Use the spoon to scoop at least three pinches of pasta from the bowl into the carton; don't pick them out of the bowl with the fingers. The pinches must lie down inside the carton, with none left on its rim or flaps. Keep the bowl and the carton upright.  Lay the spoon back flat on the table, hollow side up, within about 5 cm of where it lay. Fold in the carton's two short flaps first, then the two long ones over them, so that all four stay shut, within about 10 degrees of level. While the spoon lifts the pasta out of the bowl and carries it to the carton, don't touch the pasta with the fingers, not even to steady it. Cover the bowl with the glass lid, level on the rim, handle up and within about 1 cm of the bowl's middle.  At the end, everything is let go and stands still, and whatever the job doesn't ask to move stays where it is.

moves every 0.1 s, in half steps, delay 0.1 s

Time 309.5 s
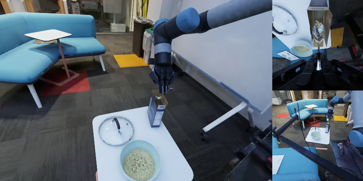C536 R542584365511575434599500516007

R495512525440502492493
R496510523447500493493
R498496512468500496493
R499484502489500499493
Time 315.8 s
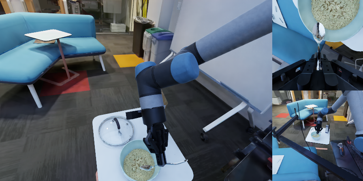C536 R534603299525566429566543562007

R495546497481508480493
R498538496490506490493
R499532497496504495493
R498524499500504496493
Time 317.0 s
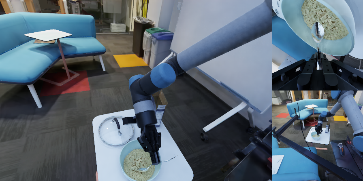C536 R532612305527552419565552555007

R474500582482498499493
R476498579480500498493
R479498573480500498493
R481496565479498500493
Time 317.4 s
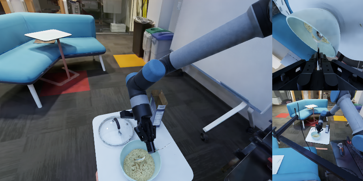C536 R529613315528546416563557552007

R484494560479496500493
R487494552485496503493
R491492545488496505493
R495492541491496511493
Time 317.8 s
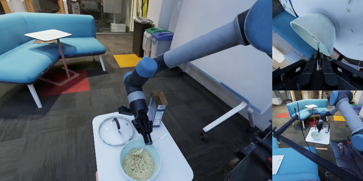C536 R527612322529539413563561548007

R498492536496496516493
R503494531495492525493
R505496528497488530493
R504496518514474536493
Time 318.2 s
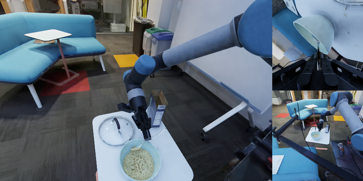C536 R527611326529538412558566548007

R502494513534462538493
R501490503555454536493
R499486493571452533493
R501484487582454530493
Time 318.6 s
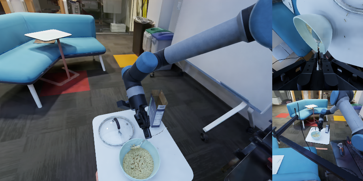C536 R527611327534552421540568562007

R501484482588458527493
R504486481593462527493
R506488481594464528493
R509492480596470529493
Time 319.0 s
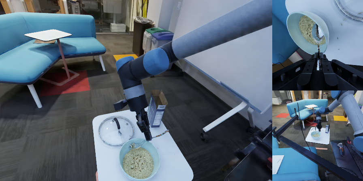C536 R528611325539578452519544588007

R511494481595474531493
R513496485590478532493
R514498487583482533493
R512498491569488532493
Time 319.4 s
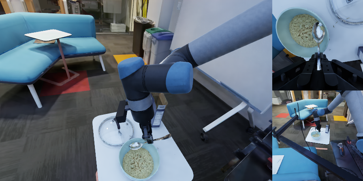C536 R529611323532594490504509600007

R513500493557492532493
R511492493538496531493
R512484491523498529493
R516466484501502531493
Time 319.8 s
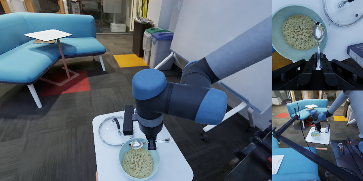C536 R530611322520597515500484599007

R519450479486504533493
R519444474474506534493
R520442472468506532493
R517450478471504527493
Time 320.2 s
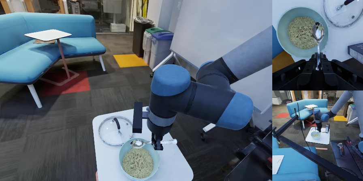C536 R532607320507599512503487599007

R513460482477504521493
R509472489485502514493
R506480494491502508493
R504488498494500506493
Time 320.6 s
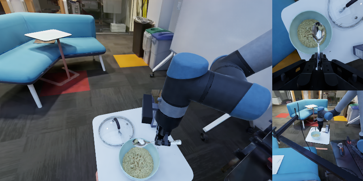C536 R534602317498600502505498600007

R502492501
R502494501
R502494501
R502496501
